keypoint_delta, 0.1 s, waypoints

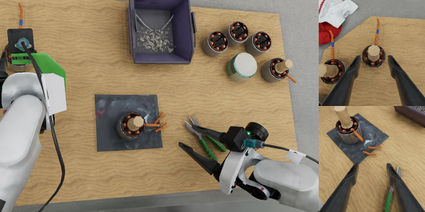R 279 644 98, -67 53 52, 63 4 78, 40. L -18 613 207, -13 62 78, 99 0 16, 40. Camera 712, 31 93 21, 95 -32 0

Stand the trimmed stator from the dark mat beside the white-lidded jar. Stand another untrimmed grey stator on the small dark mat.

R420455528501523447481517470 L500499500504501500495501499
